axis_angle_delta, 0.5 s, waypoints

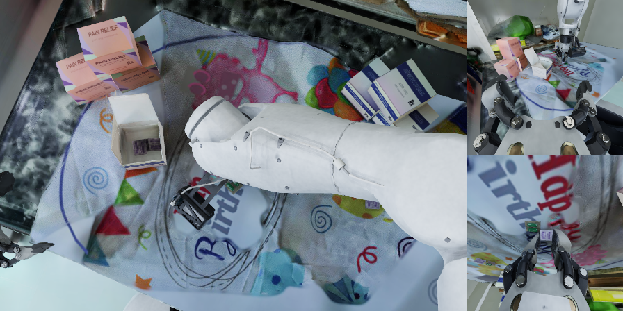R 375 11 15, 0 0 -100, 63 78 0, 22. L 270 316 124, 62 -78 6, -78 -62 0, 120. Camera 217 -8 921, 20 1 -98, 7 -100 0

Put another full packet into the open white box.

right position: -3.9 2.8 10.8; rotation: 0.71 0.41 -0.58 30.7; gripper: 0.0
left position: 0.0 0.0 0.0
